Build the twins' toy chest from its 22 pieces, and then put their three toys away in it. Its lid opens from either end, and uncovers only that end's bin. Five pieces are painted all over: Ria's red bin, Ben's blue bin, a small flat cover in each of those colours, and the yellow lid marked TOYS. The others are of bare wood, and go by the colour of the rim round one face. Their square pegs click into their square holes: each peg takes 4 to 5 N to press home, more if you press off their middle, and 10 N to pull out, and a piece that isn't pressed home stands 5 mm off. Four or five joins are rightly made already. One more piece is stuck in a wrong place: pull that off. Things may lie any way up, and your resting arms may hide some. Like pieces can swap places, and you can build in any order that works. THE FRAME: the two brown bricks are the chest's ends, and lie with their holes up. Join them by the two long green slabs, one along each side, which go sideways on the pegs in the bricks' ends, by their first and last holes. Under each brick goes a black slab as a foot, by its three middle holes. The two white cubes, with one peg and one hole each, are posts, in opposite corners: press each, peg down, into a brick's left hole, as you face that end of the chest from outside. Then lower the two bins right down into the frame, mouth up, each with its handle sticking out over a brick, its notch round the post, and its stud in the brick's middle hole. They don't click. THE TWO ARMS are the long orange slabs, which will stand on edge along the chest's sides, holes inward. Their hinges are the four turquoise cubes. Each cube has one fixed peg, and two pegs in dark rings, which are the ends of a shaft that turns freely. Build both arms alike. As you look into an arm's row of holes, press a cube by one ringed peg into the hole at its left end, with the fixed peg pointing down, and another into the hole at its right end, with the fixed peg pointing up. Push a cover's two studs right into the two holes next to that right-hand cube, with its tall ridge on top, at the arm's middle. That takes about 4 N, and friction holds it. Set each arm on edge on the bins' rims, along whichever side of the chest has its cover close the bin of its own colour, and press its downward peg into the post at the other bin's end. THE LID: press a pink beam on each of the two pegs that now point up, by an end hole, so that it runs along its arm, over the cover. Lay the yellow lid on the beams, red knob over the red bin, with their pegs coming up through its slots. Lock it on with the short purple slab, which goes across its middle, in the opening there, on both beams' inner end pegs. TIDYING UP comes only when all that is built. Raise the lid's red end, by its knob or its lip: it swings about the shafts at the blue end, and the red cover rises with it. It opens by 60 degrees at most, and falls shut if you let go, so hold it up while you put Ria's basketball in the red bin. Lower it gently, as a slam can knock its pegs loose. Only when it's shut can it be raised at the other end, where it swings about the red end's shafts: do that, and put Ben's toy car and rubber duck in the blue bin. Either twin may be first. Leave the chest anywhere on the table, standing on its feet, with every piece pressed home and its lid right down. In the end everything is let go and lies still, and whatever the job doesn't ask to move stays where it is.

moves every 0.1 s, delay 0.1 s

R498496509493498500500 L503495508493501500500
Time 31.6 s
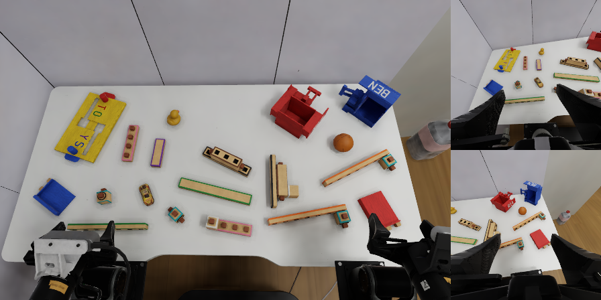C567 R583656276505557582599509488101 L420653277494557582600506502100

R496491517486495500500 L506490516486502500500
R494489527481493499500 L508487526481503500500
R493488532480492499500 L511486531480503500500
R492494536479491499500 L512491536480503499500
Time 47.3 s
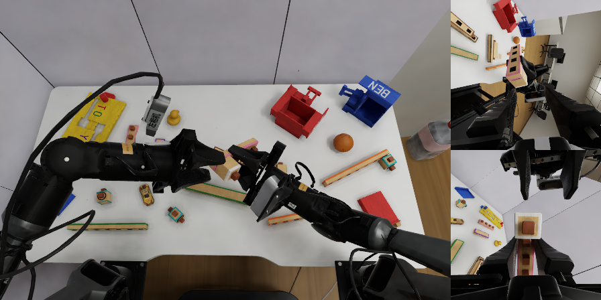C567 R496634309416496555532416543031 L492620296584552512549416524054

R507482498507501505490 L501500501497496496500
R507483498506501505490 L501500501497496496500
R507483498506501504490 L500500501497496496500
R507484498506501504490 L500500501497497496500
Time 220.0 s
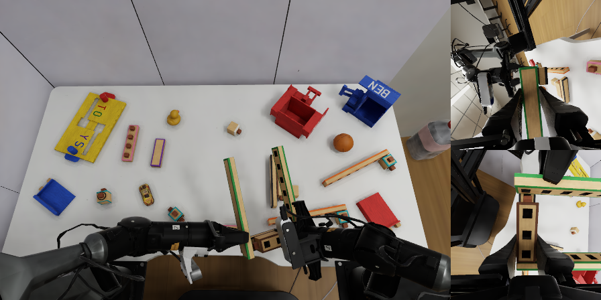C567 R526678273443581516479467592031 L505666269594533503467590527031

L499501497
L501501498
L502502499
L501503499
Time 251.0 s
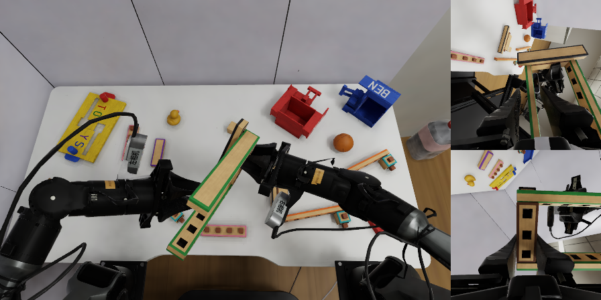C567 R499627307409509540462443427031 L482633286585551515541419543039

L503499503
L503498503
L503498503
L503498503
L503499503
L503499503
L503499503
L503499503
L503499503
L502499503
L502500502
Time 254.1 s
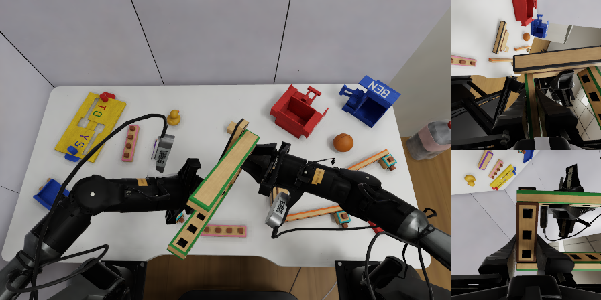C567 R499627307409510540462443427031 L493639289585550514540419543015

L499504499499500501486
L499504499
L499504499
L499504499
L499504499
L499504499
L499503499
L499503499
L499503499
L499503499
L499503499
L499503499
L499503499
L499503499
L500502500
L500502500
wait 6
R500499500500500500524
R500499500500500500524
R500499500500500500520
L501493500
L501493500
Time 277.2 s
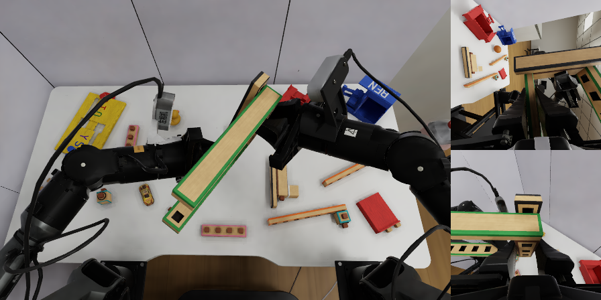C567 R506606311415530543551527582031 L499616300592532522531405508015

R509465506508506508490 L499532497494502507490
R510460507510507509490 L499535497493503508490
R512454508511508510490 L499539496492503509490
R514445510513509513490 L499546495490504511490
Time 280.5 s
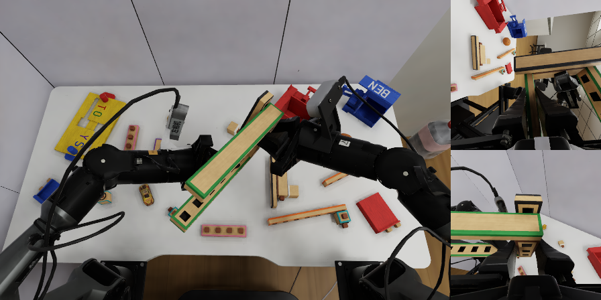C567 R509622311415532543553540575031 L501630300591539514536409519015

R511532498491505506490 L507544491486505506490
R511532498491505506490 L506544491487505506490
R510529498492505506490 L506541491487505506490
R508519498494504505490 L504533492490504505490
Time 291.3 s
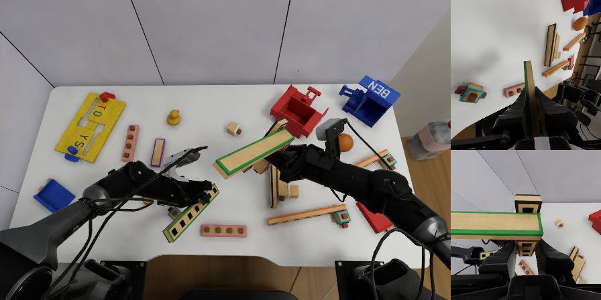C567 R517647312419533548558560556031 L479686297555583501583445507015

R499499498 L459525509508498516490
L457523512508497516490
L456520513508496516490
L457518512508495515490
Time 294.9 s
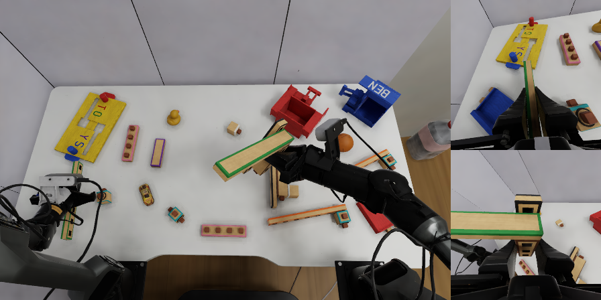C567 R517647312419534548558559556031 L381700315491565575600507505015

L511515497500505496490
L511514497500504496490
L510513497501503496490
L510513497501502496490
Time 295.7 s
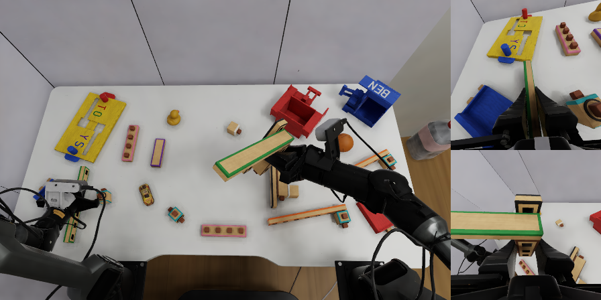C567 R517647312419534548558559556031 L382707314496566575600507499015

L509503499501501496490
L510503498500501496490
L509503498500501496490
L510503498500501496490
L510503498500501496490
L510504498500501496490
L510503498500501496490
L510503498500501496490
L510503498500501496490
L510503498500501496490
L510503498500501496490
L509503498500501496490
L509503498500501496490
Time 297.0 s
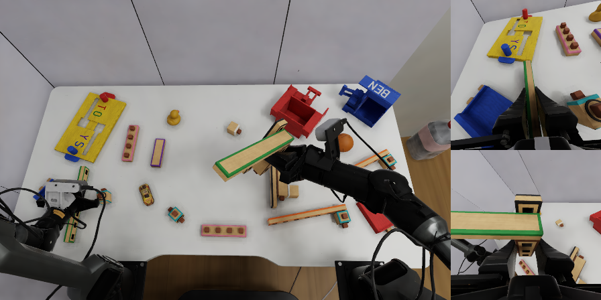C567 R517647312419534548558559556031 L382707314496565576600506500015

L507503498
L506502498
L505502498
L505502498
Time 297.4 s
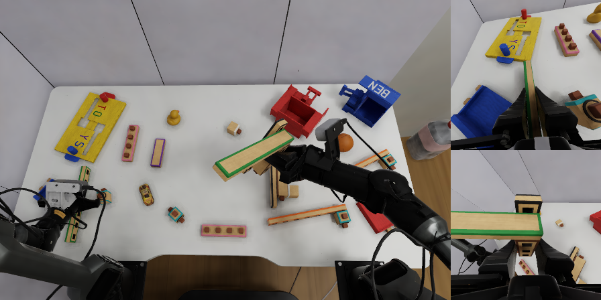C567 R517647312419534548558559556031 L383707314498565576600505499015

L505502498
L505502498
L505502498
L505502498
L504502498
L502501499
hold
L501500500
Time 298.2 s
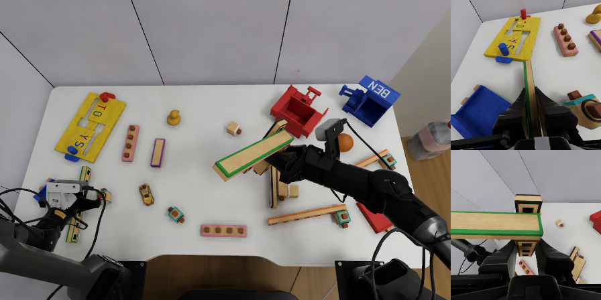C567 R517647312419534548558559556031 L383707314498565576600504499015

L502499500501499499490
L502499501
L502499501
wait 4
L499502500
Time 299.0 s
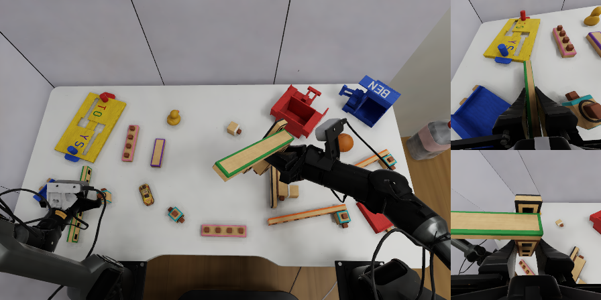C567 R517647312419534548558559556031 L384707314499564577600503499015

L500505500
L500507500
L500507501499501501490
L500505501
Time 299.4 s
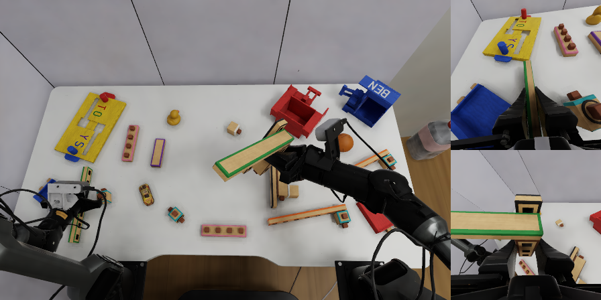C567 R517647312419534548558559556031 L384709314498564576600502500015

L500502501
L501502500
L501502500
L502502500
L502502500
L502502500
L501502500
L501502500
L501502500
L501502500
L502502500
L502502500
L502502500
L501502500
L501502500
L502502500
L502502500
L502502500
L501502500
L501502500
L501502500
L501502500
L501502500
L501502500
L501502500499501500525
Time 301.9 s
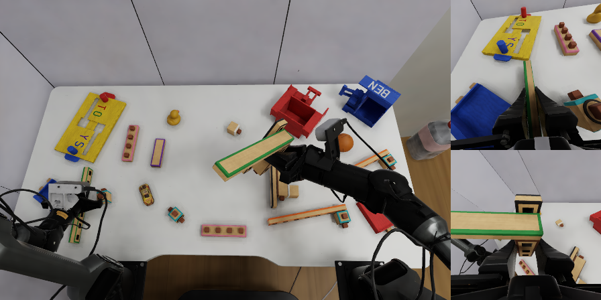C567 R517647312419534548558559556031 L384709314498565576600503500015

L501501499499500500525
L500500499500500500519
hold
hold
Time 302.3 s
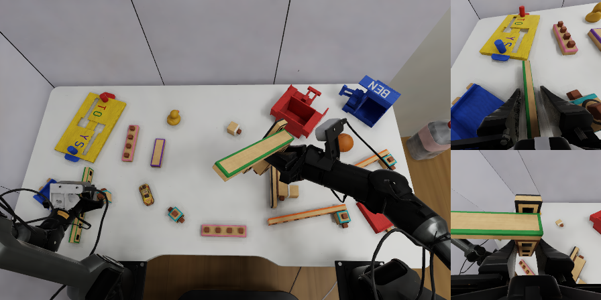C567 R517647312419534548558559556031 L385710314499565576600502499039

L498499499
L498499500
R497504500495501502490 L498493493
R493508500489501503490 L498487485
R490513499482502505490 L498480478
R488517499477503506490 L499478473
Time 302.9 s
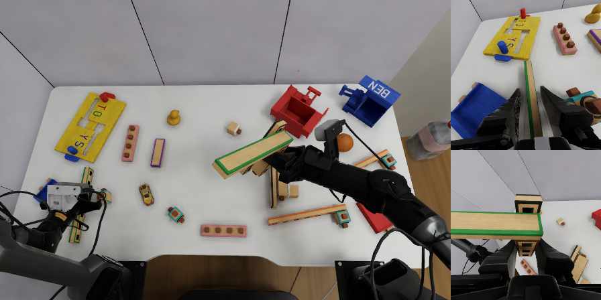C567 R516648311418535546557563553031 L384708313499564577600503499039

R487518499476504505490 L500485480
R486518499476504505490 L501493488
R486519499476505504490 L500498495
R487519500475506503490 L498499497
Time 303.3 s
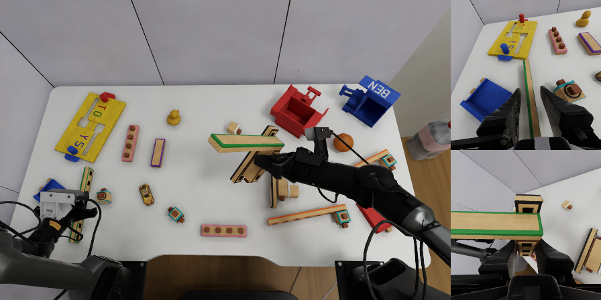C567 R511653309418541539554578532031 L384703308500564577600503498039

R488520500475506503490 L498498497
R489520500476507502490 L498498497
R489521499476508501490 L499499497
R488520498476508501490 L498499497
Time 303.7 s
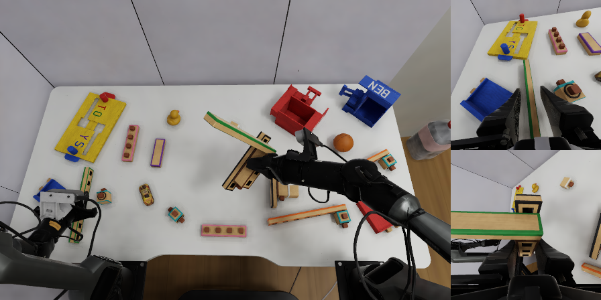C567 R507659307418549531553585506031 L384703307500564577600503498039

R489521499477509500490 L498499497
R490522500477510500490 L498499497
R490522500477510499490 L499499497
R490522500477511498490 L499499497
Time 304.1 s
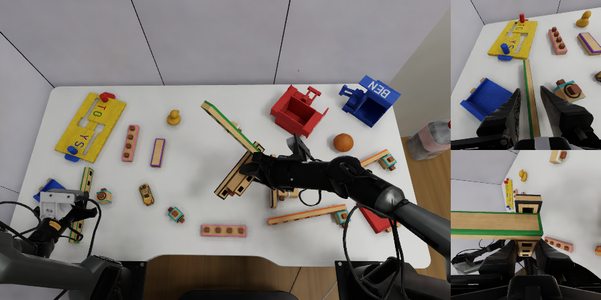C567 R503665304420555523552583479031 L384703307500564577600503498039

R491522500478511497490 L499499498
R491522499479512497490 L499499498
R492523499479512497490 L499499498
R492523499479513496490 L499499498
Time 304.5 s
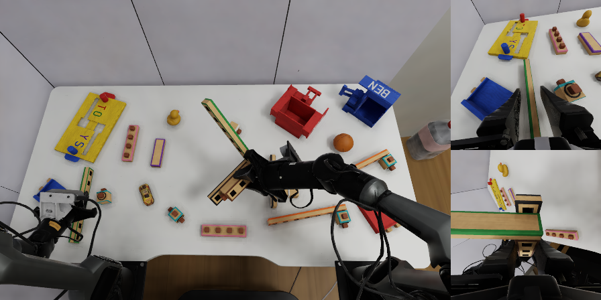C567 R500670302424563516550573453031 L384703307499564577600503498039

R492523499479513495490 L499499498
R492523498480514495490 L499499498
R492524498481514495490
R492524497481515494490
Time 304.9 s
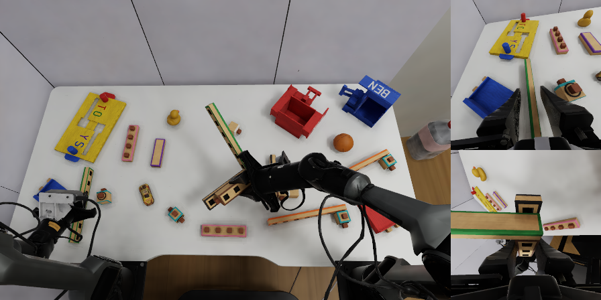C567 R497677299428569508546556431031 L384703307499564577600503499039

R492524498482515493490
R493524498482516493490
R494524498483516493490
R494524497483517493490
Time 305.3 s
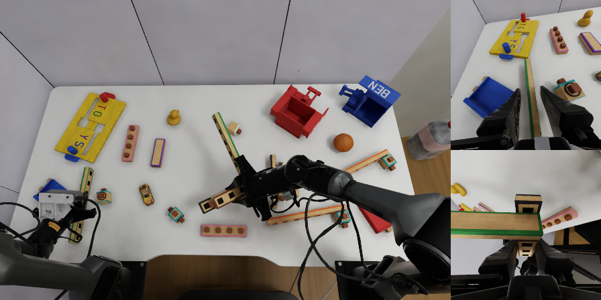C567 R494684296435576502538535414031 L384703307499564577600503499039

R494525497484517492490
R494525497484518491490
R494526497485518491490
R494526497485518491490
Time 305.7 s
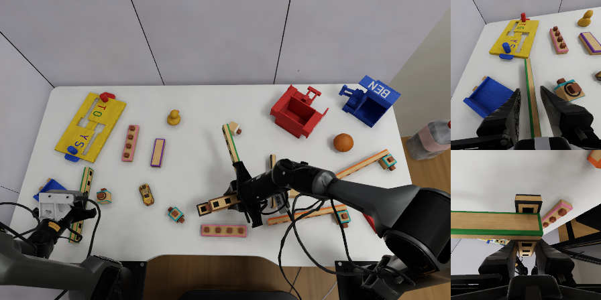C567 R492691294442582497525514404031 L384703307498564577600503499039

R495525497487518491490
R495523498489516492490
R497517500493512494490
R498515503497508496490
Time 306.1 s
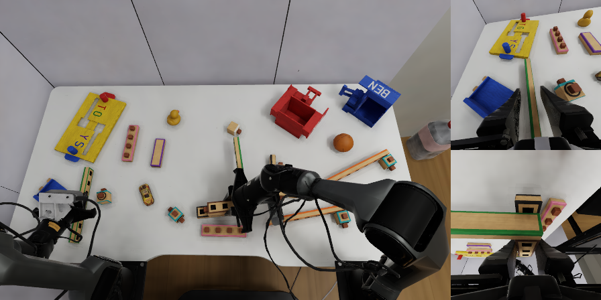C567 R490698291450586492508496400031 L384703307498564577600503499039

R498514504500505498490
R498514505501503499490
R498513504501503499490
R499513504
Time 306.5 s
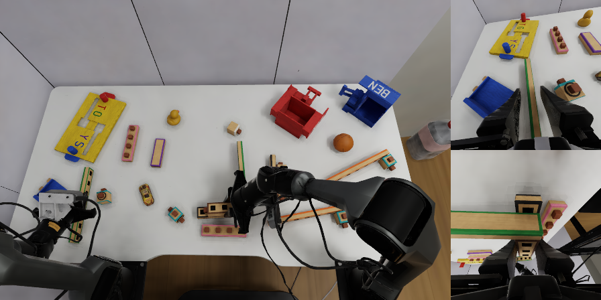C567 R490701291452587492504493400031 L384703307498564577600503499039

R500513503
R500513503
R501511502
R502509501
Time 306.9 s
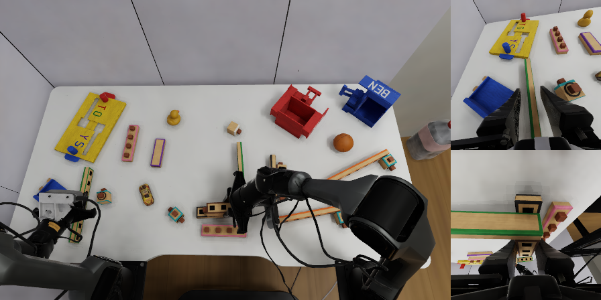C567 R489704292451587492503493400031 L384703307498564577600503499039

R502507501
R503507501
R503507501
R503507501
R503507501
R503507501
R503507501
R503507501
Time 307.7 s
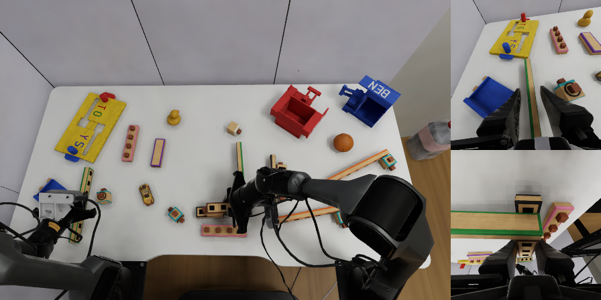C567 R489704292451587493503494400031 L384703307498564577600503499039

R502505501
R502504500
R501504500
R501504500
R501504500
R501504501
R502504501
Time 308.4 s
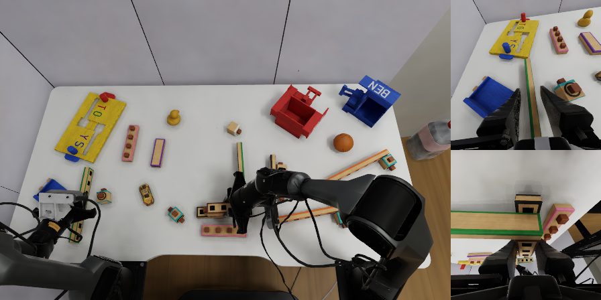C567 R489705292452587493503494400031 L384703307498564577600503499039

R502503500
R501503500
R501502500
R501502501
R501502501
R501502501
R501502500
R501502500
R501501503500502499490
R502499509499505500490
R503498512499506500490
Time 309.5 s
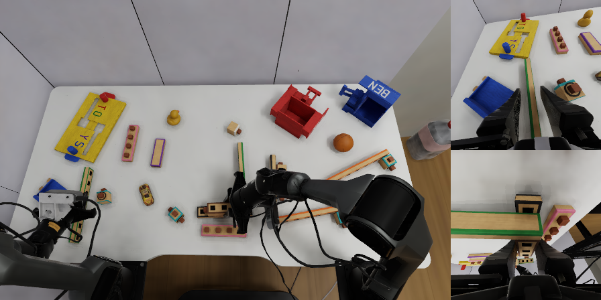C567 R490705292452587494502494400031 L384703307499564577600503499039

R502498510500504500490
R501498508
R499498506
R498498506
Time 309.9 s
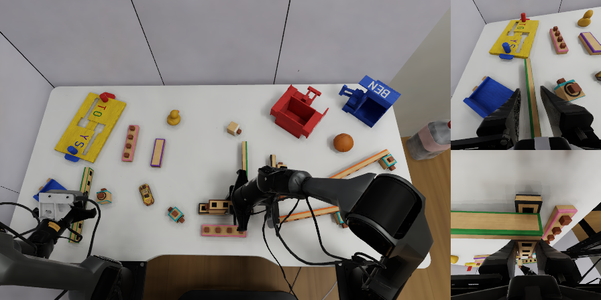C567 R490705294452588495498493400031 L384703307499564576600503499039

R498498506
R499498506
R499499505
R499499505
R499499505
R499499505
R499499505
R499499504
R499499503
R499499503
R500499503
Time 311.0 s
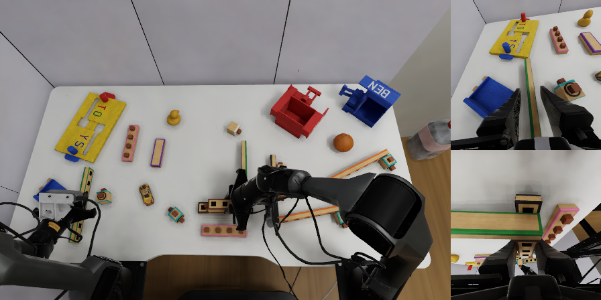C567 R490705295452587495498493400031 L384703307499564576600503499039

R500499502
R500499502
R499499502
R500499502
R500499502
R500500502
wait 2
R500502501
R500504501
R500506501
R499507501
R500505501
